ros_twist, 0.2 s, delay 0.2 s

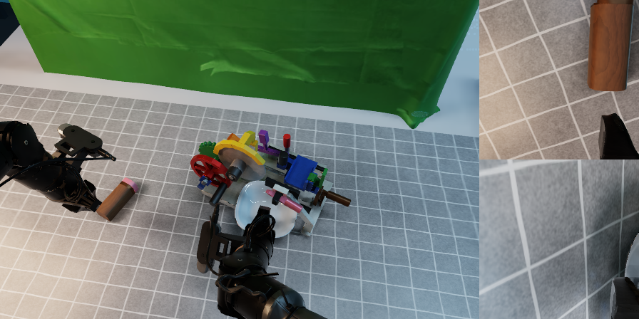R 365 -5 31, 68 -8 -73, 73 -8 68, 6. L 349 325 99, 17 -5 -98, -37 -93 -1, 22. Camera 93 -7 661, 57 9 -82, 16 -99 0

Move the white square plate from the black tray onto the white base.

right_twist: {linear: {x: -0.003, y: 0.000, z: -0.001}, angular: {x: 0.00, y: 0.00, z: 0.00}}
right_gripper: {position: 0.000}
left_twist: {linear: {x: 0.000, y: 0.000, z: 0.000}, angular: {x: 0.00, y: 0.00, z: 0.00}}
left_gripper: {position: 0.022}
